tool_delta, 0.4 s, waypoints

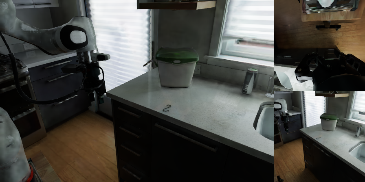R -185 394 706, 11 97 -22, -69 23 69, 71. Camera 544, -1 44 90, 100 2 0

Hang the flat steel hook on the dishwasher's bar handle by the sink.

R431481502506494523493
